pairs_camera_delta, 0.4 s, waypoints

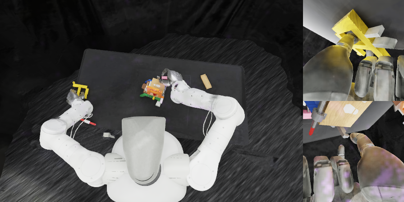R 66 -153 1226, -55 -2 84, -41 88 -25, 28, tips -45 -77 198, -43 -112 198, -24 -78 98, -3 -82 92, 18 -87 80. L -524 -61 1359, -4 -24 97, -98 -16 -8, 28, tips -45 75 197, -45 112 197, -25 75 101, -5 78 96, 15 80 86. Camera 1288, -1 -30 -96

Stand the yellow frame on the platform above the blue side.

R: position x=+0 y=+0 z=+0 grip=+2 thumb thumb_x=+0 thumb_y=+0 thumb_z=+0 index index_x=+0 index_y=+1 index_z=+0 ring ring_x=+0 ring_y=+0 ring_z=+0 | L: position x=+0 y=-5 z=+1 rotation rx=+0.2 ry=-0.1 rz=+0.1 grip=-12 thumb thumb_x=+2 thumb_y=+4 thumb_z=-2 index index_x=+2 index_y=-5 index_z=-2 little little_x=+0 little_y=+0 little_z=+0
